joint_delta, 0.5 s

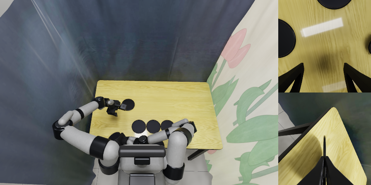R joints -40 24 -105 -119 -37 30 -11, 169 191 81, 12 80 -59, 48 47 74, 3. L joints -72 62 -85 -103 13 9 -56, 377 183 127, -9 -27 -96, -97 25 2, 60. Camera -124 1 1249, 51 1 -86, 0 -100 -1

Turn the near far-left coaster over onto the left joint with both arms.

R475529510481511475499497 L500500500500500500500501
